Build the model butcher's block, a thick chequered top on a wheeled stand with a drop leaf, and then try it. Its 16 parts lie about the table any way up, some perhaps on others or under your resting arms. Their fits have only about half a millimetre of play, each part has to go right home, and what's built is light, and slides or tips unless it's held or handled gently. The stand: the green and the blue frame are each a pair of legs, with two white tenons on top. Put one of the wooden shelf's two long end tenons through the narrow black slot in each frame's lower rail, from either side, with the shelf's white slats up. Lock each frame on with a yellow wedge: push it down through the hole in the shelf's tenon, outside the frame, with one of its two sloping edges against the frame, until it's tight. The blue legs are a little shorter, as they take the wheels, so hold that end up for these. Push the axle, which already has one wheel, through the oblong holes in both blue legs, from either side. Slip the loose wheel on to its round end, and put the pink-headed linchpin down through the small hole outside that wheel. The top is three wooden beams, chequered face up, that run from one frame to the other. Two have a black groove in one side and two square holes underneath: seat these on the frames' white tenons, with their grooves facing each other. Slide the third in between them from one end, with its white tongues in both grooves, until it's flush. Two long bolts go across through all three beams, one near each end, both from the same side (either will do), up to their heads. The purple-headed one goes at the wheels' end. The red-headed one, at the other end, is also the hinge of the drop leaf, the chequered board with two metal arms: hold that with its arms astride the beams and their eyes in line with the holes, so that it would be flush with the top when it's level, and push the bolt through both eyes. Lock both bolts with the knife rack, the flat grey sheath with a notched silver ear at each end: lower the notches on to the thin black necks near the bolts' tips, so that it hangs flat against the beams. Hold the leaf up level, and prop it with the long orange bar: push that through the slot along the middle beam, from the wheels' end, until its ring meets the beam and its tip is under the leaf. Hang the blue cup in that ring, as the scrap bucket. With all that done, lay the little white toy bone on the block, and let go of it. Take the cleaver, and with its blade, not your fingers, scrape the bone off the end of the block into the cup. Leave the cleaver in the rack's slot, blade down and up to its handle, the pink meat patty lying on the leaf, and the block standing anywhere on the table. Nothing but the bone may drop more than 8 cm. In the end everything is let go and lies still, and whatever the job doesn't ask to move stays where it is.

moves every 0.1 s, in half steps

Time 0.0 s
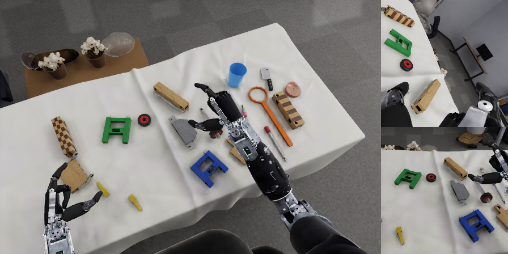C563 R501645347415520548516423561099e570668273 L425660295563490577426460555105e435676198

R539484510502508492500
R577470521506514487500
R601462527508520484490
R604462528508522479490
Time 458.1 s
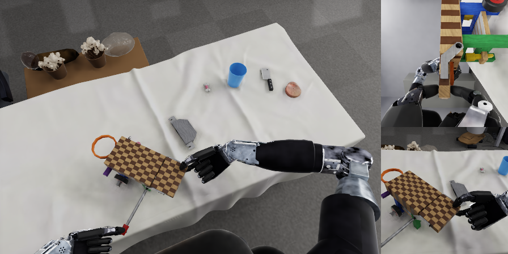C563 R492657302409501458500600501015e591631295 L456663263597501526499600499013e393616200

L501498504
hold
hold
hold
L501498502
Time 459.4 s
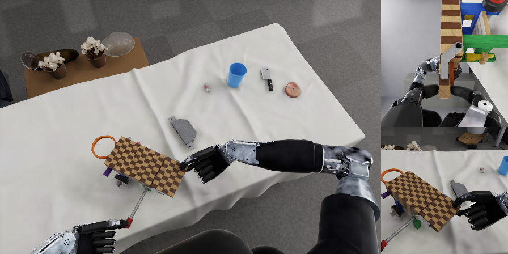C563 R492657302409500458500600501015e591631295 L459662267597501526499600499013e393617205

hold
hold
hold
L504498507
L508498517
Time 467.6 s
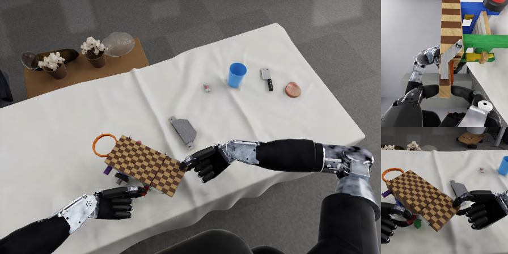C563 R492657302409503459502600503015e591631295 L467663287597501525499600499013e398620226

L504500507
L503498503
R499498496
R499498496
R499498496
R499498496
R499498496
R499498496
R499498496
R499498496
R499498496
R499498496
R499498496
R499498496 L502498501
R499498498 L502500501
R499498498
R499498496
R499498496
R499498496
R499498496
R499498498
R499498498
R499500496
R499500496
R499498498
R499498498
R499498496
R499498496
L502500501500500500516
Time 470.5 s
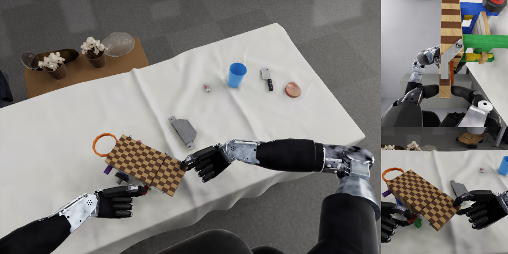C563 R492657302409503459502600503015e591631295 L467663288597501524499600499013e398620227

L502500501500500500516
L502500501500500500511
hold
hold
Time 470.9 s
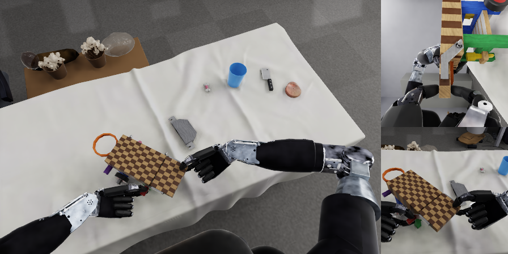C563 R492657302409503458502600503015e591631295 L468662288597501524499600499017e398620227

hold
L491502496
L483500493
L461500490
L444502485
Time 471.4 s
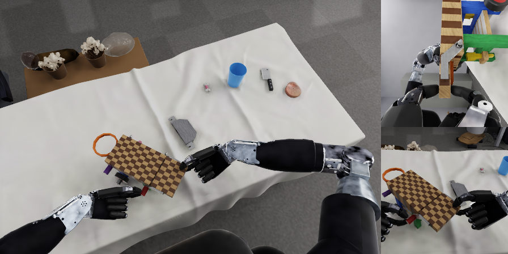C563 R492657302409503458502600503015e591631295 L464662287597501524499600500017e397619225

L461504492
L486502496
hold
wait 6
R500500500500500500516
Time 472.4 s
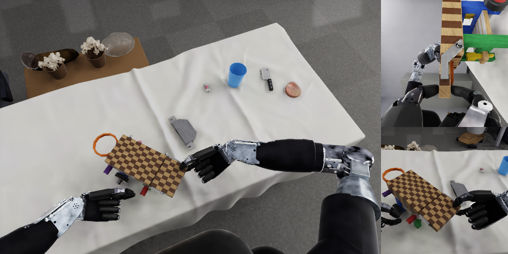C563 R492657302409503458502600503015e591631295 L459662286597501524499600499017e396618222

R500500500500500500516
R500500500500500500511
R499502502
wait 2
R509500504
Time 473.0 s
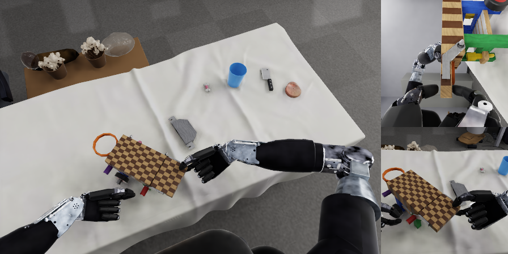C563 R492657301409502458501600503019e592630295 L459662286597501524499600499017e396618222

R516500508
R537500518
R551500526
R534502519
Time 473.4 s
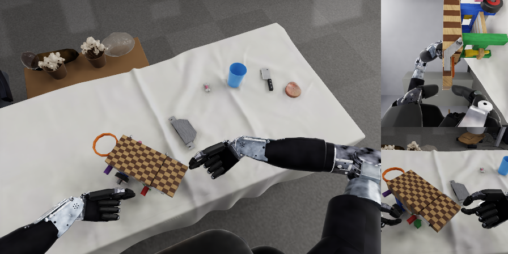C563 R499656305409502458501600503019e596627293 L459662286597501524499600499017e396618222

R511502507
hold
hold
R500504508513496497505
R500508515524492494505
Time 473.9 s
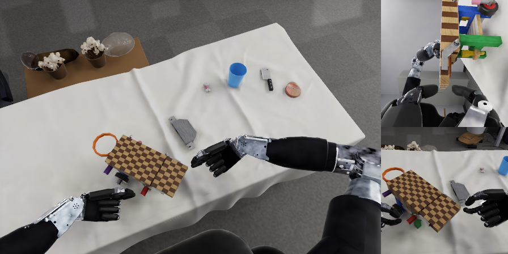C563 R500657306410507457503600509020e596627293 L459662286597501524499600499017e396618222

R500508516531490494506
R500508516535488493505
R500508516539486492506e487472517
R500510516542484490506e487466519
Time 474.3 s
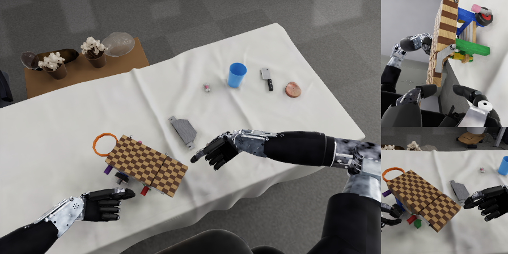C563 R500659308415521453505594533023e594624295 L459662286597501524499600499017e396618222

R501508519546482489507
R500508516548480490506
R500508516550478491507
R502508517552476491506
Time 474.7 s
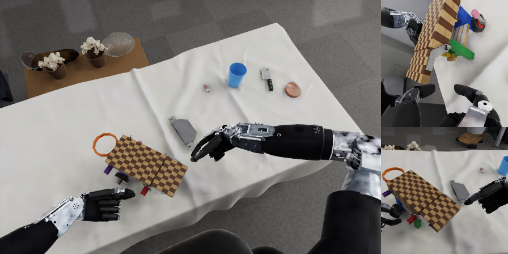C563 R500661312425545452504576565029e592620298 L459662286597501524499600499017e396618222

R502508517554474490507e484462514
R500508516554472490506e483460516
R499506518558468491508
R502508517558466491507
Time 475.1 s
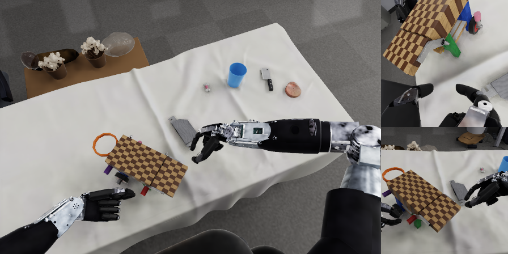C563 R500663316440572464488537592034e589613301 L459662286597501524499600499017e396618222

R502508517557466488508
R500506515557464488506
R499506512559460489508
R499508512557458488507
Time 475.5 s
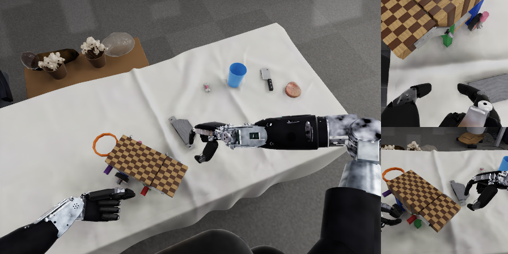C563 R501665319455588485463497593040e585608303 L459662286597501524499600499017e396618222

R498508514557458486508
R498508514557458486507
R497508512556456486508
R499508512556456484507
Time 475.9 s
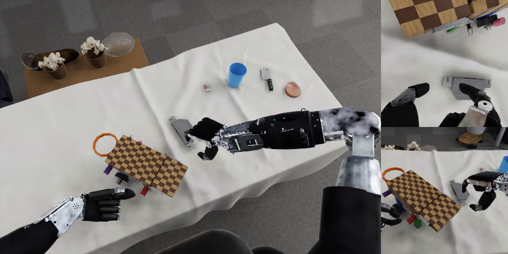C563 R501667323466593512434467567046e581603304 L459662286597501524499600499017e396618222

R498508514556456484508
R498508514554456483506
R498508514552458483507e465468507
R499508512550458482507e461468506
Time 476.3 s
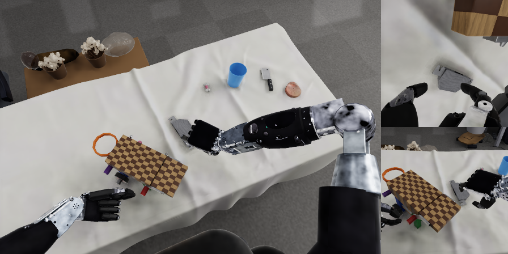C563 R501669326469587539413457526052e575597306 L459662286597501524499600499017e396618222

R498506514551458480508
R498508514548460482506
R498508514546462483507
R500508516546464483506
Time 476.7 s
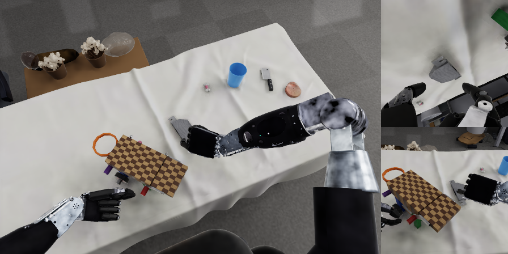C563 R501671329465573559407468485057e567593306 L459662286597501524499600499017e396618222

R500508516543466485507
R498510514539468486506
R498510514537472485506
R500510516535474486505
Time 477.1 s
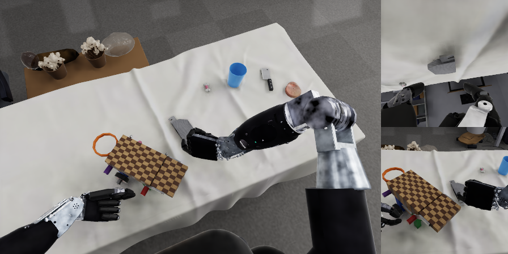C563 R501673332457558569411486457061e560592307 L459662286597501524499600499017e396618222

R498512516530476487506e488512505
R496514515528480489505e497520505
R494524515514490495500
R492532516
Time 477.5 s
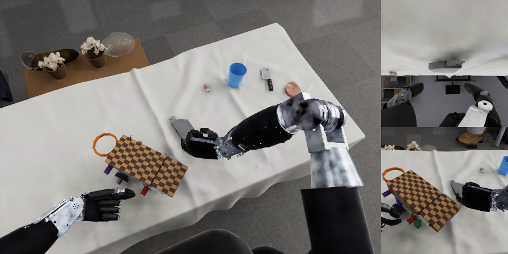C563 R500677335452550572416499446062e558595308 L459662286597501524499600499017e396618222

R496520509
R499506502e510512503
Re512508501
hold
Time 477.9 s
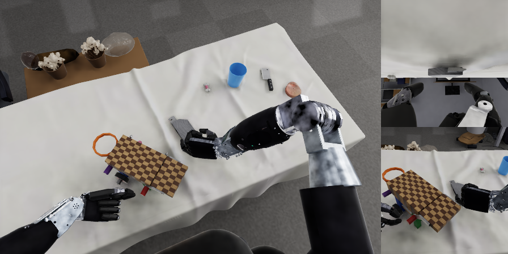C563 R499679336452550572416499445063e558598309 L459662286597501524499600499017e396618222

hold
hold
R497510505
R494520509498502501500
R492522506
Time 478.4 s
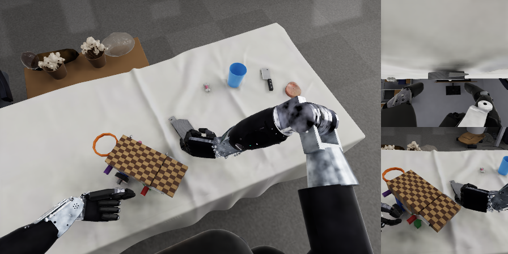C563 R499681337453550572416498446063e558600309 L459662286597501524499600499017e396618222

R495516505
R495512503e512522503
R496508501e516520502
R501508504
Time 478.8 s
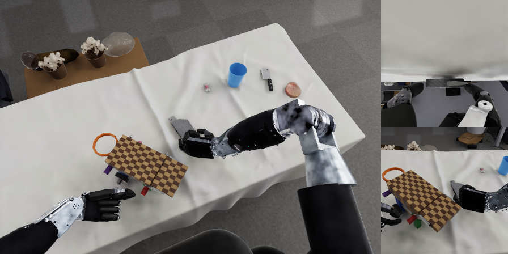C563 R498683338453551572416498446063e559604309 L459662286597501524499600499017e396618222

R498508506
R497510503
R495510503
R498506501500498500496
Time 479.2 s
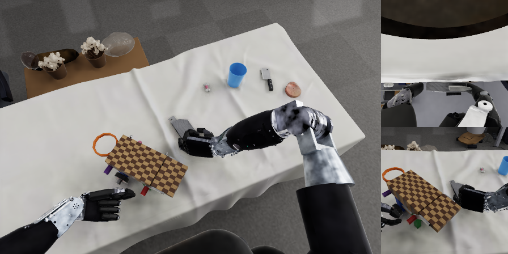C563 R497684339453550573416498446063e558605310 L459662286597501524499600499017e396618222

R499504498
R501504498500500500493
R501504498500500500494
R501504498498500499460
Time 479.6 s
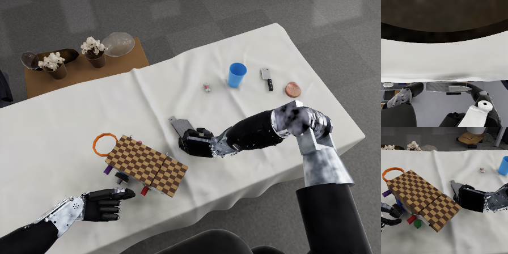C563 R497684339453550573416498446057e558605310 L459662286597501524499600499017e396618222

R501504498499500498460
R499504496499500498460
R499504496498500499460
R501504496498498499460e508506500
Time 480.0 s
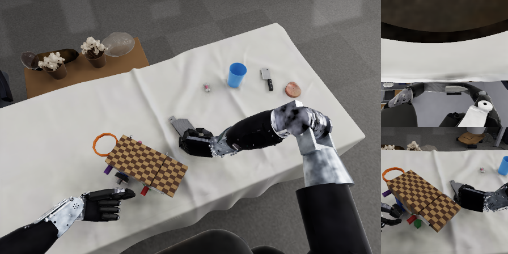C563 R497684339453550573416498446054e558605310 L459662286597501524499600499017e396618222

R501504496
R502504499
R502504499
R502504499
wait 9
R503488497
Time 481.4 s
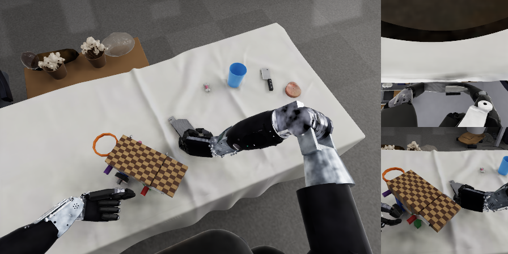C563 R497684339452551572416498446054e559605309 L459662286597501524499600499017e396618222

R503474497
R503452495
R504436493
R501456498
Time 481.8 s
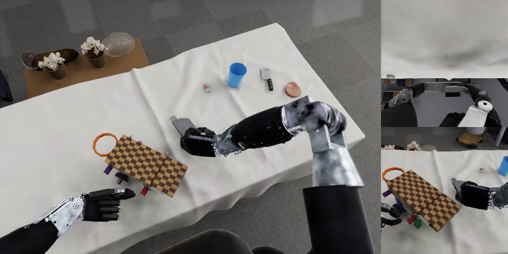C563 R499677337453552571416499446054e562599309 L459662286597501524499600499017e396618222

R497480503
R498492501
R497494503
R497494503
